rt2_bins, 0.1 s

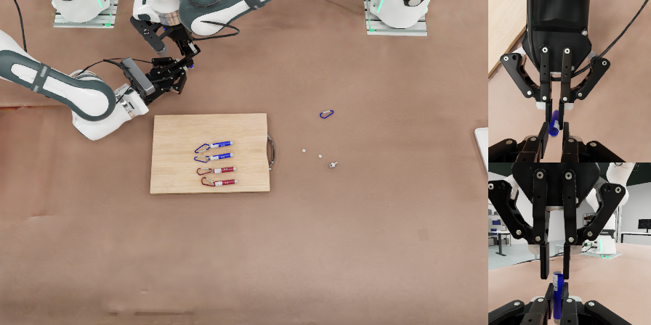R 255 -144 92, -64 77 1, 77 64 0, 13. L 250 -142 125, -4 3 -100, -77 -64 1, 20. Camera 872 23 1030, -32 0 -95, -1 100 0

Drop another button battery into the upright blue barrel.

0 128 128 128 128 128 128 255 133 134 130 128 128 128 198
